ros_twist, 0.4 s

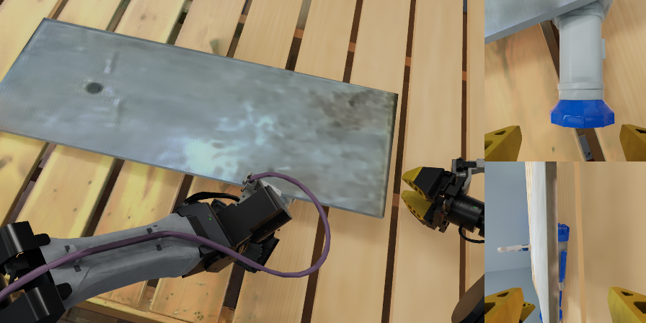R 485 -295 78, 40 85 -34, -4 -36 -93, 61. L 312 -12 77, 48 -15 -87, -31 -95 -1, 70. Camera 9 -1 858, 49 2 -87, 23 -97 10

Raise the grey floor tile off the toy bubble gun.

right_twist: {linear: {x: 0.001, y: 0.000, z: 0.001}, angular: {x: 0.00, y: -0.01, z: 0.00}}
right_gripper: {position: 0.060}
left_twist: {linear: {x: -0.001, y: 0.001, z: 0.000}, angular: {x: 0.01, y: 0.00, z: 0.01}}
left_gripper: {position: 0.070}
